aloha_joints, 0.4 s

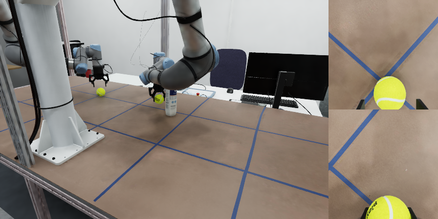R joints 45 -40 64 -79 121 14, 632 -161 50, 0 -1 -100, 66 -75 0, 68. L joints -54 -120 -81 -101 -125 -89, 611 372 78, 0 1 -100, 66 -75 -1, 87. Camera -507 -817 520, 81 44 -38, 48 -88 1
[-0.943, -2.090, -1.417, -1.763, -2.180, -1.547, 1.00, 0.794, -0.699, 1.120, -1.384, 2.111, 0.238, 0.77]

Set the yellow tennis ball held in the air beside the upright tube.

[-0.918, -2.102, -1.330, -1.855, -2.167, -1.570, 0.99, 0.784, -0.694, 1.088, -1.350, 2.106, 0.247, 0.33]
